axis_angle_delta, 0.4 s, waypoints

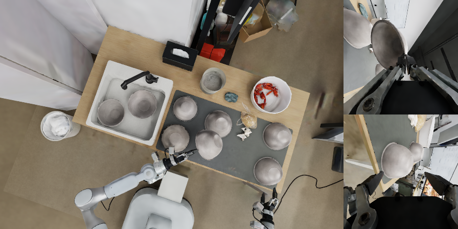R 492 -504 108, 83 -11 -54, 54 -6 84, 101. L 592 -26 212, 66 -73 18, -13 13 98, 7. Camera 649 139 1324, 8 2 -100, 29 -96 1

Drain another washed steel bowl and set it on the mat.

right position: 0.0 0.0 0.0; gripper: 10.1
left position: -0.2 -12.3 -1.0; rotation: 0.57 0.44 -0.70 7.6; gripper: 0.0
